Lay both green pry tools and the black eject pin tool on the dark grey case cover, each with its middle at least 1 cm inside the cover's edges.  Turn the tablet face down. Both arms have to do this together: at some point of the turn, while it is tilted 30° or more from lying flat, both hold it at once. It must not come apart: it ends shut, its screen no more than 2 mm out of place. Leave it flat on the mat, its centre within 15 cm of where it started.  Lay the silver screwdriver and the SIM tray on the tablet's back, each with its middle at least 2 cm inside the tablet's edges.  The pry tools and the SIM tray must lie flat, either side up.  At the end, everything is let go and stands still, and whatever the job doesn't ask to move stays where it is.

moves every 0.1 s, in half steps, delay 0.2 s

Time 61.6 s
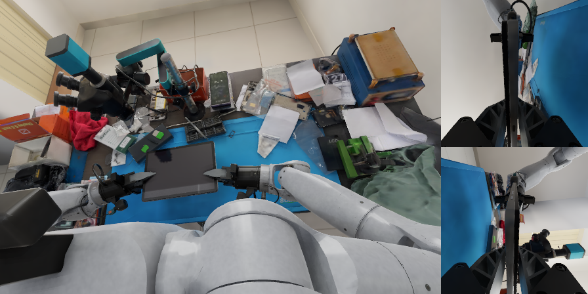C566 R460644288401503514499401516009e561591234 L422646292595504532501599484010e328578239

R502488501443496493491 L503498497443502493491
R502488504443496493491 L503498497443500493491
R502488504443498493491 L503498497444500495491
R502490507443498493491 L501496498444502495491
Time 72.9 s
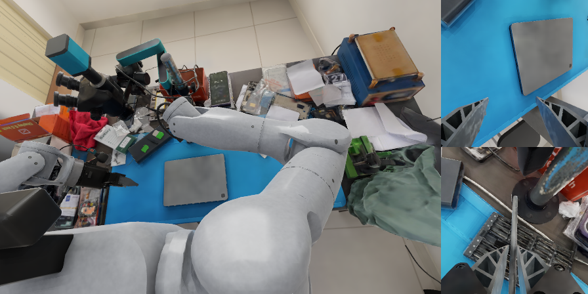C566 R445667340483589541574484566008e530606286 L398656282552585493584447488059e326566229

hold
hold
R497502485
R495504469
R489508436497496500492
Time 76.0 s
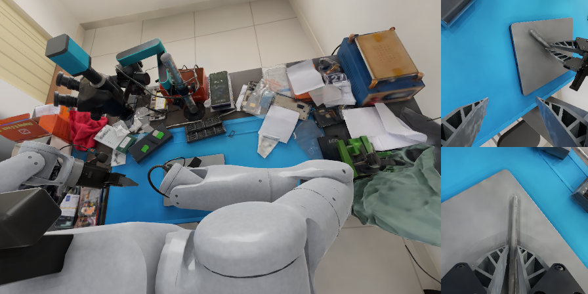C566 R438674296474590536556483581008e534617269 L398656282552585493584447488059e326566229

R503484503500500500508
R508472506
R531462532500500503507
R555458555500502500506
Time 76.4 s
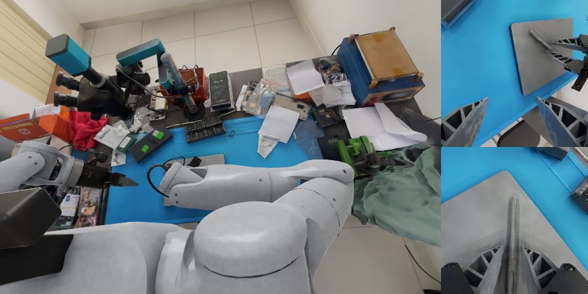C566 R439672296474590536556484581020e536615269 L398656282552585493584447488059e326566229

R586470584495502496510
R597482596491502495507
R615496611489506491508
R614500613487504491506
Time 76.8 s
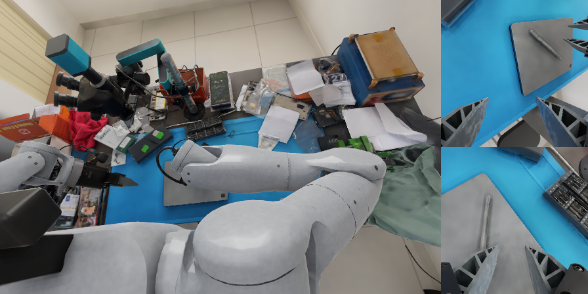C566 R451667308473592529555490583032e544603272 L398656282552585493584447488059e326566229

R612504612486504488508
R606504606488506490505
R577514582491504492500
R553526558494504495500
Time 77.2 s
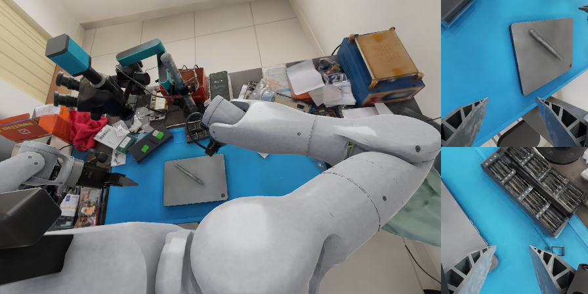C566 R469668324477596517555498583040e551589277 L398656282552585493584447488059e326566229

R522528527
R507522511e494528492
R498514499e498526490
R498510493
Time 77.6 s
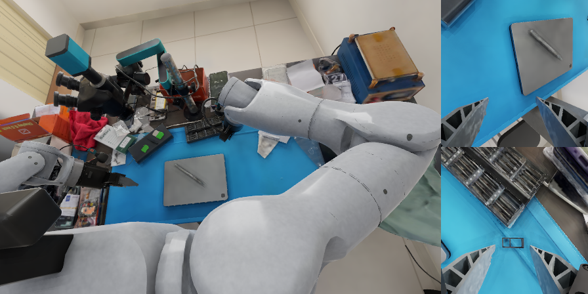C566 R479673334480597514556499583041e550585280 L398656282552585493584447488059e326566229

hold
hold
hold
hold
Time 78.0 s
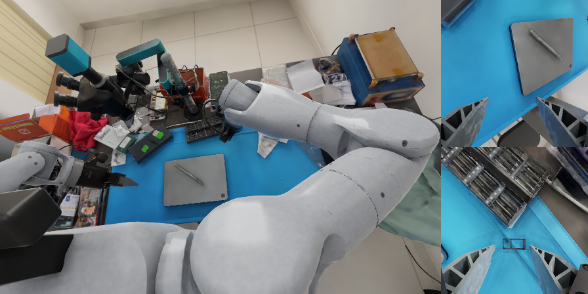C566 R478674334480597513557500582041e550588279 L398656282552585493584447488059e326566229

R500504500
R500506500
R499512502
R498518499
R500516497e496524489
R500510497e498524487
R497508495499502502487
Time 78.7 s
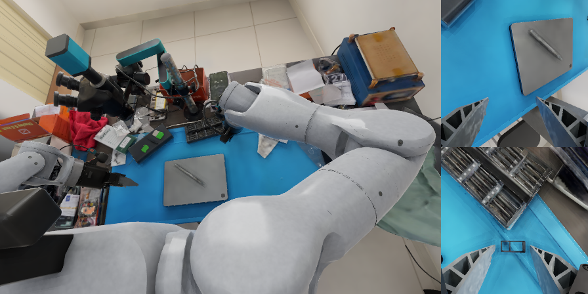C566 R478676334480597514556500583041e549589279 L398656282552585492584447488059e326566229

R500504497500500500487
R500504494497500500492
R498504493
R500504494
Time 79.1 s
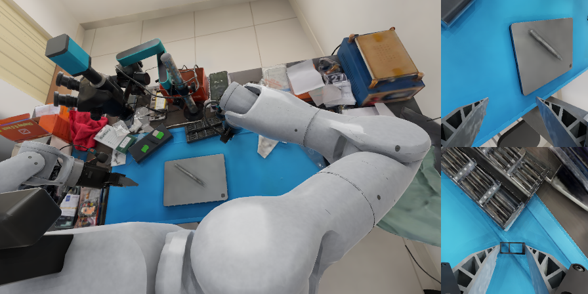C566 R478677335480597515557499582029e549591278 L398656282552585493584447488059e326566229

R500504494
R500500494500500500494
R500498494500500500494
R500482494497498500495
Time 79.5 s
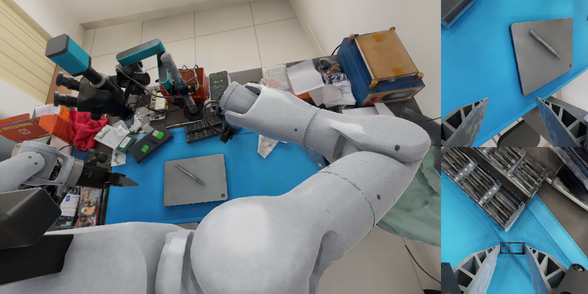C566 R478677335480597515557499582029e549591278 L398656282552585493584447488059e326566229

R501466498498500499505
R503458508
R504462511
R503476508
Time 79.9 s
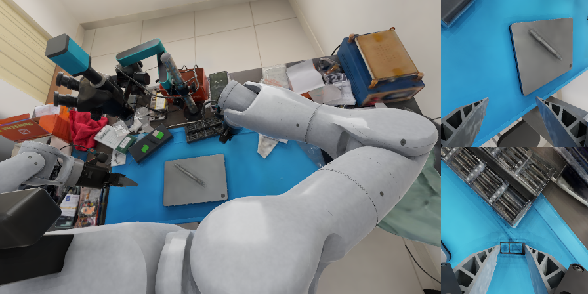C566 R478674333480597512557501582029e550588279 L398656282552585492584447488059e326566229

R502488507
R502494504
R500494503
R499494504
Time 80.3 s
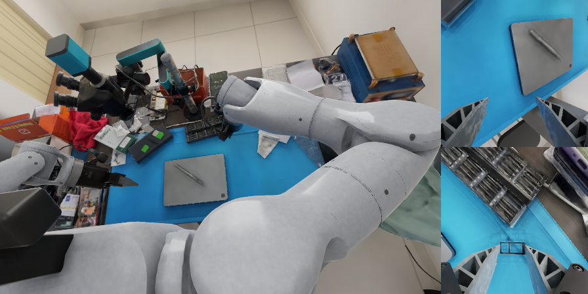C566 R478671333481597513557500582029e551584280 L398656282552585492584447488059e326566229

R500496503
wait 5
R490498487
R482498472
R464498438
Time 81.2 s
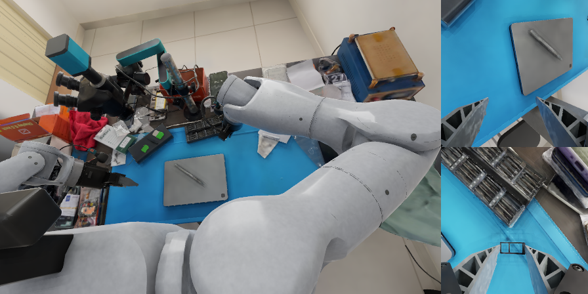C566 R478670333481597514557500582029e551584280 L398656282552585492584447488059e326566229

R450498410
R437498392
R433500390
R437508401
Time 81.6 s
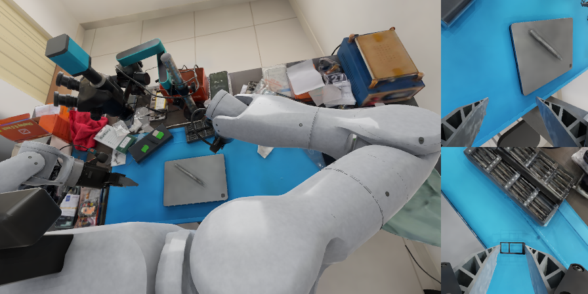C566 R469669318482597515558498581029e551587278 L398656282552585492584447488059e326566229

R443516412e481566479
R462526439e484566473
R472532453495498503500
R490522478
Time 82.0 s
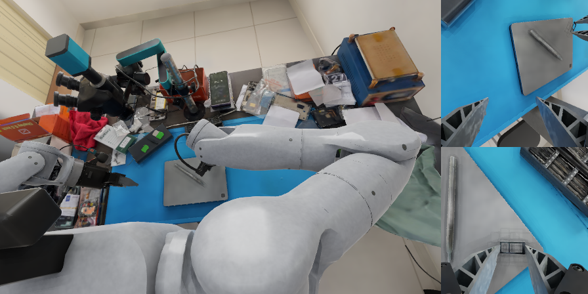C566 R460671304481597516557498582029e548594277 L398656282552585492584447488059e326566229

R497514492
R500508500e499514489
R500506500e499512489
R498504499
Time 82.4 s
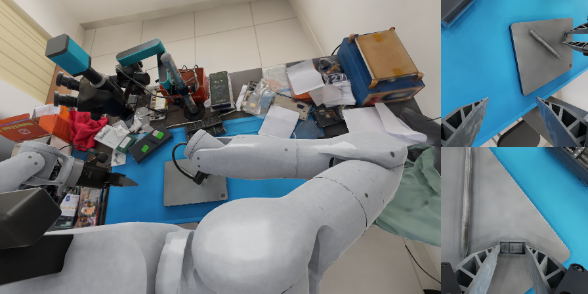C566 R458674300481597514557499582029e547599274 L398656282552585492584447488059e326566229

hold
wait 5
R500500500500500500509
hold
hold
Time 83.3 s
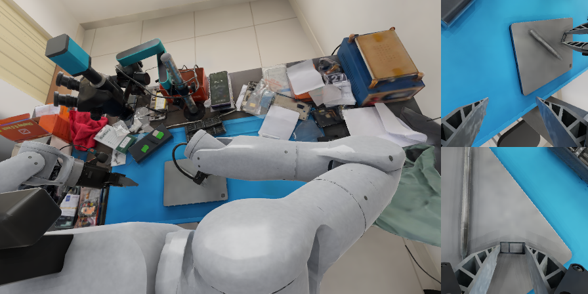C566 R458675300481597514557500582029e546601274 L398656282552585492584447488059e326566229

hold
hold
R500500500500500500514
R500500500500500500508
R501488498502500501506
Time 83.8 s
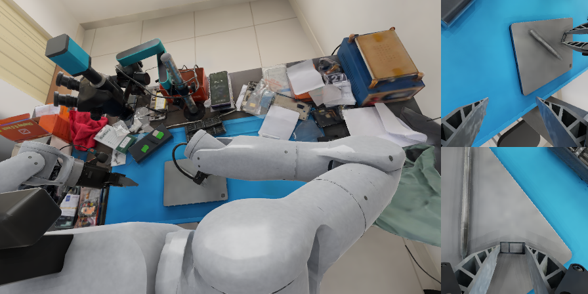C566 R458675300481597514557500582034e547601273 L398656282552585492584447488059e326566229

R503476500
R523458498502498504507
R544444501505494510506
R574442503509492511513
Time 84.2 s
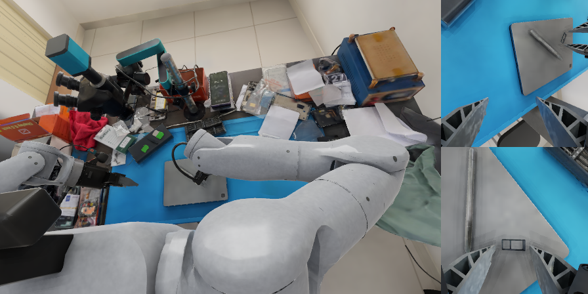C566 R458671299479597514556500583041e549598272 L398656282552585492584447488059e326566229

R592446503511492512510
R582462502509496508509
R567476502506498502505
R533488499
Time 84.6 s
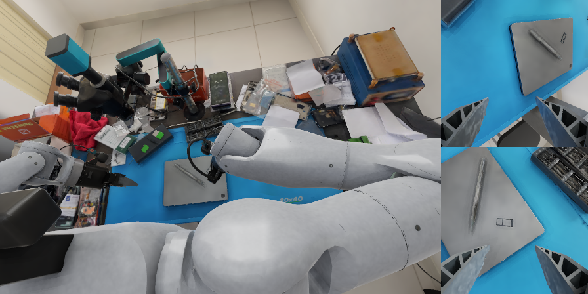C566 R472660299468593518550500587056e561580260 L398656282552585492584447488059e326566229

R514496502
hold
R496498499
R496498499
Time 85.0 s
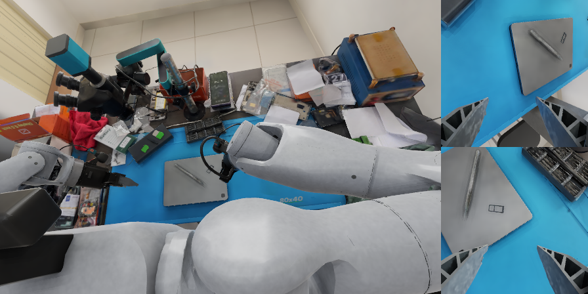C566 R477659299468593519550499587058e564573255 L398656282552585492584447488059e326566229

R497496497
hold
hold
hold
hold
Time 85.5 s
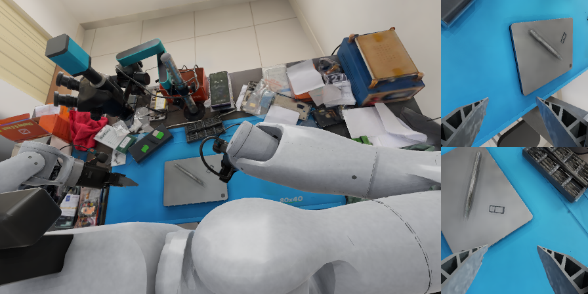C566 R476658299468593519549500587058e564573255 L398656282552585492584447488059e326566229

hold
hold
hold
hold
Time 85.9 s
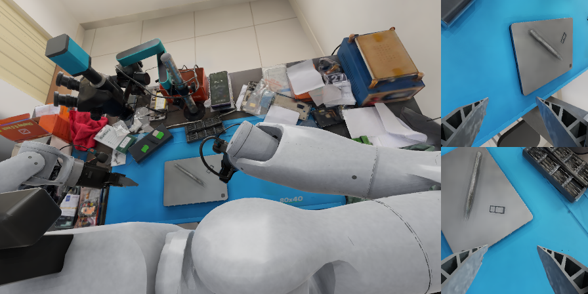C566 R476658299468593519549500587058e564573255 L398656282552585492584447488059e326566229

hold
hold
hold
hold
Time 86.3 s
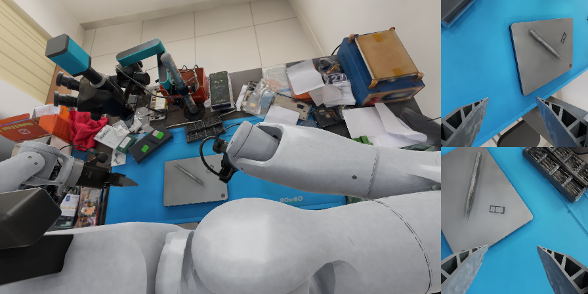C566 R476658299468593519549500587058e564573255 L398656282552585492584447488059e326566229

hold
hold
hold
hold
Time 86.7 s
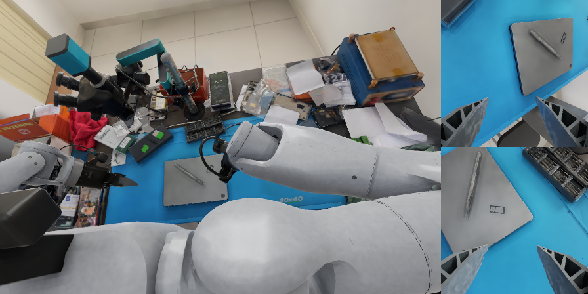C566 R476658299468593519549500587058e564573255 L398656282552585492584447488059e326566229

done
